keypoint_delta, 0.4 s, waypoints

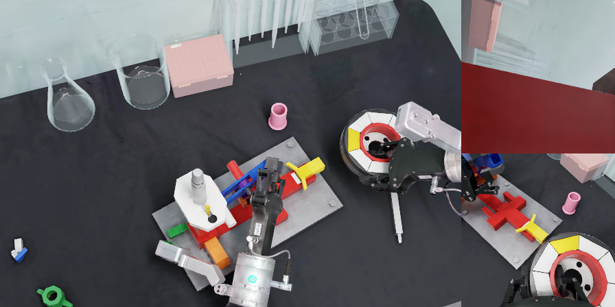R 231 995 456, -72 65 25, 29 -4 96, 37. L 66 938 429, 19 -29 94, -34 -92 -22, 18. Camera 1089, 0 90 44, 100 0 0

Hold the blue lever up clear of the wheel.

R451516455516506465480510395 L500500500506515505494482497
